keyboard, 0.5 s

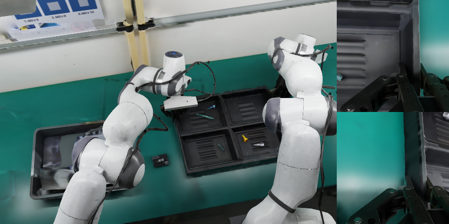R 487 1233 605, -25 77 -59, -89 -42 -17, 20. L 33 1235 548, 5 93 -37, -98 -3 -18, 21. Camera 1260, 0 90 43, 100 0 0

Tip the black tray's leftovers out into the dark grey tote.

R> r31 x20 L> r31 w1 x21
